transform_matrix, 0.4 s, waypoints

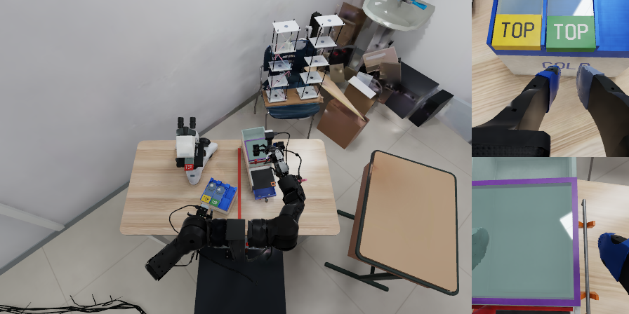R 509 -135 218, 69 17 -71, 18 -98 -6, 89. L 184 154 115, 76 -31 -57, -38 -92 0, 14. Camera -167 -11 1354, 47 2 -88, 1 -100 -2
right matrix: 0.705 0.177 0.686 0.509 0.083 -0.982 0.168 -0.135 0.704 -0.061 -0.708 0.218; gripper: 0.089
left matrix: 0.529 -0.382 0.758 0.184 -0.220 -0.924 -0.312 0.154 0.820 -0.002 -0.573 0.115; gripper: 0.014

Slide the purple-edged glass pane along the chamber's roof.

right matrix: 0.706 0.175 0.686 0.512 0.083 -0.983 0.166 -0.134 0.703 -0.060 -0.708 0.206; gripper: 0.090
left matrix: 0.476 -0.404 0.781 0.193 -0.318 -0.907 -0.275 0.143 0.820 -0.117 -0.561 0.130
